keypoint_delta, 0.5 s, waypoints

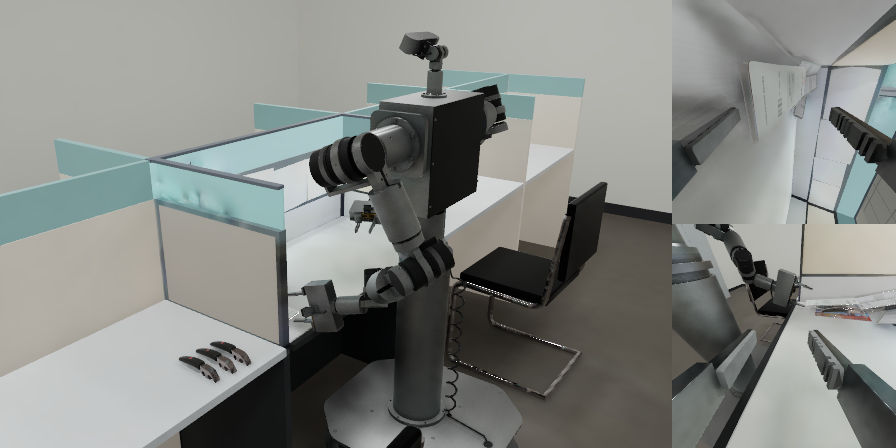R 96 734 1950, -29 29 -91, -95 5 32, 44. L -127 849 1590, -82 30 49, -26 -95 15, 78. Camera 906, 0 34 94, 100 0 0

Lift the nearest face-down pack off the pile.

R500500500504500498496500501 L474503516500501500500500499
